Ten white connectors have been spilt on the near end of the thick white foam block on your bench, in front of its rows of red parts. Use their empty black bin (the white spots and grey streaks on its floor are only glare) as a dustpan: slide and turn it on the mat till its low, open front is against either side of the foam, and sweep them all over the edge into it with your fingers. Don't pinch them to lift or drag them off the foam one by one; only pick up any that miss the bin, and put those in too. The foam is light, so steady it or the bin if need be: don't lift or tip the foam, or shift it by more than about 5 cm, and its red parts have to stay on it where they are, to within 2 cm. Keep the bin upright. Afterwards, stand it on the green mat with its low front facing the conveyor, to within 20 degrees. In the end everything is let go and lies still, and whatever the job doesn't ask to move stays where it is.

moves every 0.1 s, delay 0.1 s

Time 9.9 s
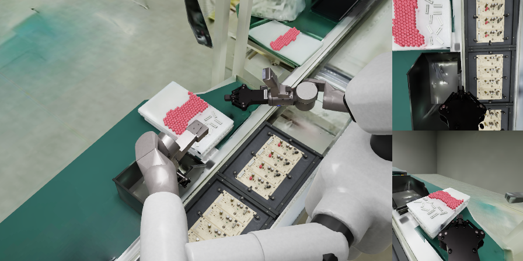C553 R523765484402515510507485599000e664741453 L489765403519595523577501436002e489674311

R497504499 L507500506
R498505499 L507500506
R498503499 L506500505
R499502499 L504500503
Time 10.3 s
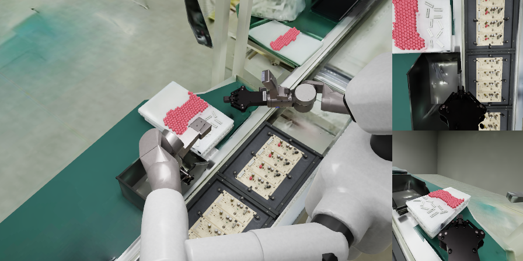C553 R522767484401514509507484599000e662742452 L491765405519595524578500437002e489674313

L503500502
L502500501
L502500500
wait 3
R498501499500504501500
R496502498500509501500
